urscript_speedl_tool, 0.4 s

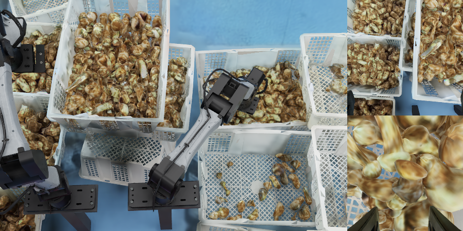R 278 1523 788, 14 97 19, 92 -5 -39, 47. L -385 925 613, -3 87 49, 100 1 5, 98. Camera 1627, 0 90 44, 100 0 0

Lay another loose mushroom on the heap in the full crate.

speedl(in_tool([-0.065, 0.044, -0.145, 0.03, -0.15, -0.04]), a=5) # right
rq_move(121) # right
speedl(in_tool([0.000, 0.000, 0.000, 0.00, 0.00, 0.00]), a=5) # left
rq_move(0) # left
